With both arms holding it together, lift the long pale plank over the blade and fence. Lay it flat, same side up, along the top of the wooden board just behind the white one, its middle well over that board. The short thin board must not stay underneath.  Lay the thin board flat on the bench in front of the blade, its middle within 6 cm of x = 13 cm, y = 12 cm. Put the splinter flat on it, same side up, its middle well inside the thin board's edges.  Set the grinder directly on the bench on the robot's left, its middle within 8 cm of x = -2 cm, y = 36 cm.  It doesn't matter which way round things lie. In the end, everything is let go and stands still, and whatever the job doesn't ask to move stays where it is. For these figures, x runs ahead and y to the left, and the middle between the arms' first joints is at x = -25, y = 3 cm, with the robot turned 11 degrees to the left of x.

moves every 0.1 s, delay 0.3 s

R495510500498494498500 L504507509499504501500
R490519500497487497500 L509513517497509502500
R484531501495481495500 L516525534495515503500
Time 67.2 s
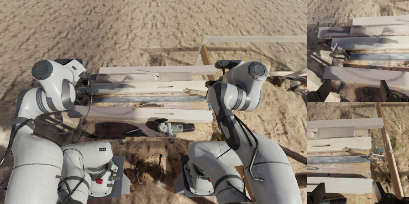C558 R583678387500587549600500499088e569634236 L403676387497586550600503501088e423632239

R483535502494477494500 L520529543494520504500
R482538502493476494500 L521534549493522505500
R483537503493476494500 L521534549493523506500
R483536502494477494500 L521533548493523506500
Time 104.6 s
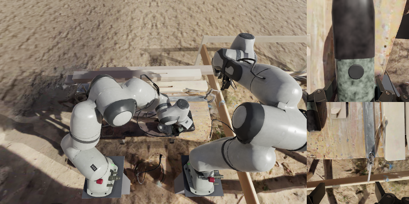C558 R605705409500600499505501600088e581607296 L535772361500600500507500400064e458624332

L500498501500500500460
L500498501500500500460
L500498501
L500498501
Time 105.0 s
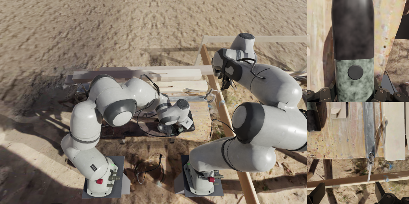C558 R605705409500600499505501600088e581607296 L535772361500600500507500400062e458624332

L500498501
L500498501
L500498501
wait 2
L501498500
L501498499
L501495499
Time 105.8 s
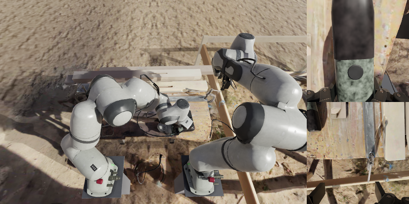C558 R605705409500600499505501600088e581607296 L535772362500600500507500400062e457624332

L501491499
L501485499
L500481500
L495473500
L490467501
L473473504
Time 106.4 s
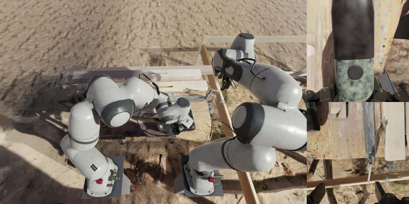C558 R605705409500600499505501600088e581607296 L535766362500600500507500400062e454621329

L460484507500501500490
L444498510
L440501512500502499490
L440499513
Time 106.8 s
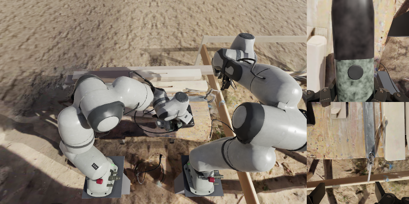C558 R605705409500600499505501600088e581607296 L525756364499600500506500400062e446615322

L440498513501502499490
L441499512
L440500513500502499490
L439499514
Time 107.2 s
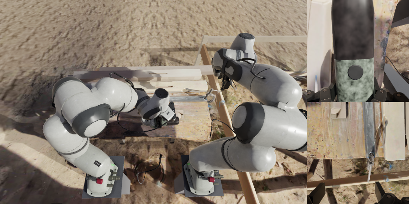C558 R605705409500600499505501600088e581607296 L499756370499600500504500400062e436610315

L440499515501502499490
L440499514
L440499512501502500490
L439499510
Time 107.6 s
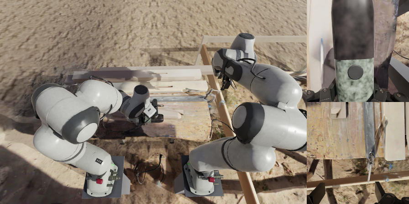C558 R605705409500600499505501600088e581607296 L474756375500600500502500400062e428607308

L438499510501502500490
L438501504
L437502501501502500490
L451510499
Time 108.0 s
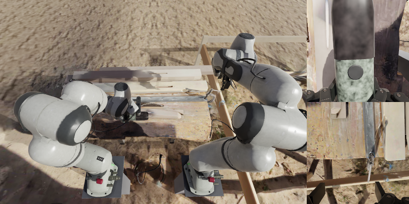C558 R605705409500600499505501600088e581607296 L448756380500600500500500400062e422606304

L463517501501502500490
L484527502
L493531503
L500524504
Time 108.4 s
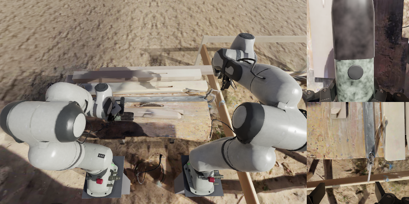C558 R605705409500600499505501600088e581607296 L427760379500600500497500400062e419606306

L500516504
L500507504
L500505502
L500503501
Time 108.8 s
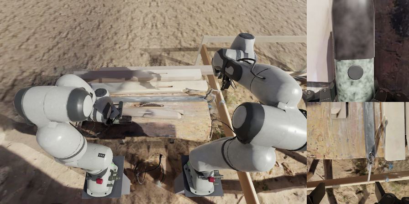C558 R605705409500600499505501600088e581607296 L425770379500600500497500400062e420608318

L501501502
L501500502
L501500502
hold
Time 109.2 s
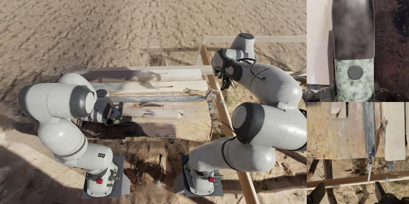C558 R605705409500600499505501600088e581607296 L425772379500600500497500400062e421609321

hold
hold
hold
hold
hold
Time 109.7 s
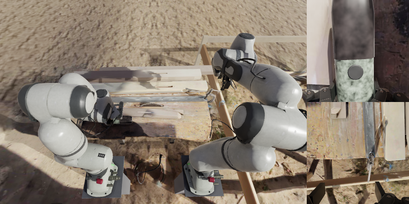C558 R605705409500600499505501600088e581607296 L425771380500600500497500400062e421609321

L499500500500500500526
L499499500500500500526
L500499500500500500526
L500501497499500500519
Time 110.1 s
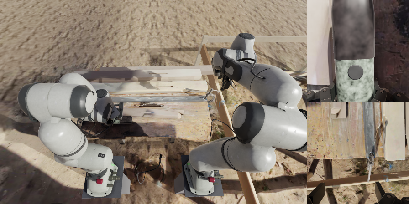C558 R605705409500600499505501600088e581607296 L425772380500600500497500400062e421609321

L500492496498500500510
L499479498
L499456499
L499444499
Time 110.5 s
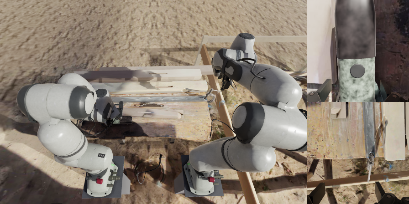C558 R605705409500600499505501600088e581607296 L425770380500600501497501400088e420608315

L497439507
L495441517
L493449528
L493455532
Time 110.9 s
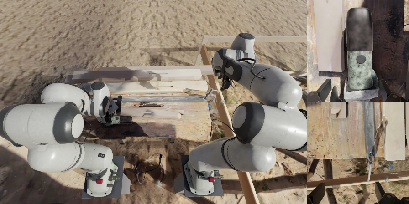C558 R605705409500600499505501600088e581607296 L425749382501600501497501400088e417606297

L494469525
L495480516
L497493505
L498499501
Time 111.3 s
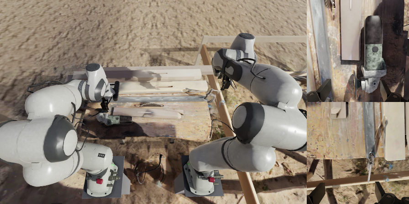C558 R605705409500600499505501600088e581607296 L424729394500600501497501400088e415606288

L498502499
L498502499
L498501499
L498501499
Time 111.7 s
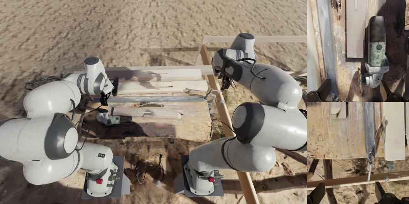C558 R605705409500600499505501600088e581607296 L423727396500600500497500400088e415606289

hold
hold
hold
hold
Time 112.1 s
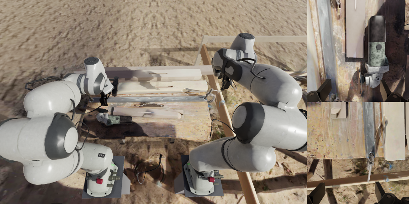C558 R605705409500600499505501600088e581607296 L423727396500600500497500400088e415606289

hold
hold
hold
hold
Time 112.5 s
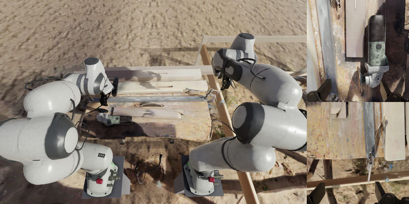C558 R605705409500600499505501600088e581607296 L423727396500600500497500400088e415606289

hold
hold
hold
hold
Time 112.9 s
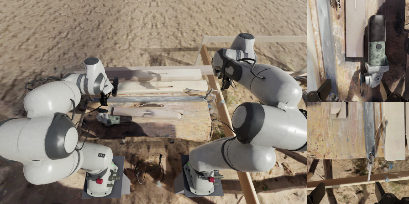C558 R605705409500600499505501600088e581607296 L423728396500600500497500400088e415606289

done
